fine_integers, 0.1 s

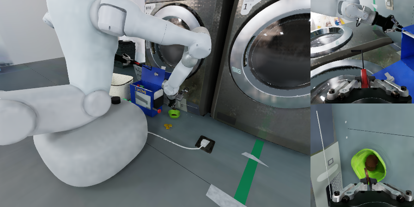R 492 -184 107, 51 23 -83, -86 1 -52, 4. L 402 113 436, 46 -86 -20, 14 30 -94, 12. Camera -395 -740 728, 67 56 -49, 64 -77 0
49165,-18401,10692,-18723,17768,-2937,434,40222,11287,43570,-2408,21150,-16092,1168

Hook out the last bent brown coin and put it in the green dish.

50863,-17586,5840,-18839,17724,-3264,0,39695,9682,42592,-2367,19319,-17346,0
